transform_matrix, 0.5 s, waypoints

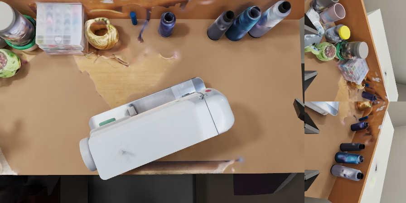R 361 -414 236, 72 40 -57, 49 -87 2, 67. L 352 509 241, 69 -45 -57, -55 -84 -1, 66. Camera 310 0 854, 6 -4 -100, -1 -100 4
right matrix: 0.486 0.494 0.721 0.361 0.294 -0.870 0.397 -0.414 0.823 0.019 -0.568 0.236; gripper: 0.067
left matrix: 0.471 -0.548 0.691 0.352 -0.315 -0.836 -0.449 0.509 0.824 -0.006 -0.566 0.241; gripper: 0.066

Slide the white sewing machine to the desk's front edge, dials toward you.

right matrix: 0.412 0.686 0.600 0.352 0.423 -0.727 0.541 -0.395 0.807 0.031 -0.590 0.211; gripper: 0.000
left matrix: 0.440 -0.659 0.609 0.331 -0.391 -0.752 -0.531 0.454 0.808 -0.004 -0.589 0.218; gripper: 0.000
